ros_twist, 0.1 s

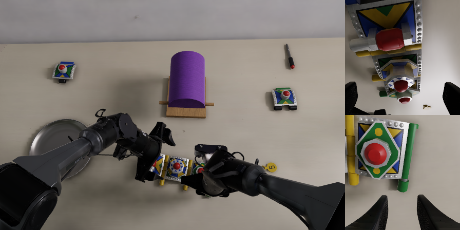R 164 -84 65, -1 0 -100, -9 -100 0, 33. L 242 46 81, -9 -47 -88, 94 -33 8, 95. Camera 10 -1 872, 43 3 -90, 1 -100 -3

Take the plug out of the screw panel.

right_twist: {linear: {x: -0.007, y: -0.006, z: -0.009}, angular: {x: -0.01, y: 0.00, z: -0.30}}
right_gripper: {position: 0.032}
left_twist: {linear: {x: 0.000, y: -0.015, z: -0.014}, angular: {x: 0.02, y: 0.14, z: 0.31}}
left_gripper: {position: 0.096}
